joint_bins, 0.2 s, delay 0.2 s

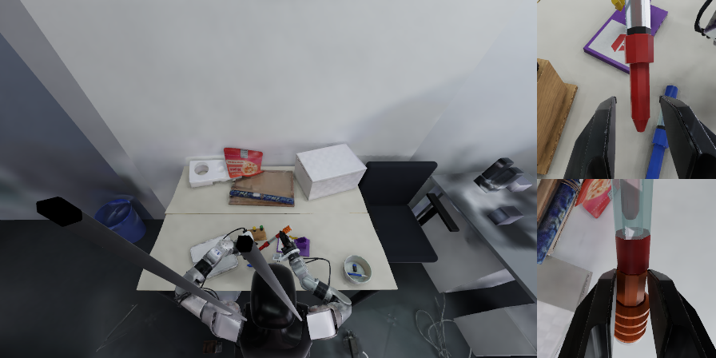R joints -32 -39 45 -23 -83 28 18, 347 -46 166, 91 41 3, -22 41 88, 17. L joints -54 69 -40 -9 -60 31 -36, 299 69 121, 25 -79 -56, -92 -37 11, 26. Camera -77 16 1019, 66 0 -75, 1 -100 0

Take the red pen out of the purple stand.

128 128 128 128 128 128 128 0 126 121 125 131 130 129 131 81
